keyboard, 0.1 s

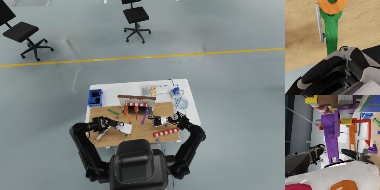R 54 1106 388, -94 -19 27, -18 98 8, 34, tips -25 117 190, -27 170 196, -32 130 140, -50 131 137, -69 135 136. L -138 1175 259, -5 99 -13, 96 1 -27, 13, tips 24 129 188, 25 165 193, 33 132 138, 50 134 137, 68 137 134. Camera 1314, 0 87 49, 100 0 0

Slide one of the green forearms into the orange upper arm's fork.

R> z5 L> a1 w1 x13
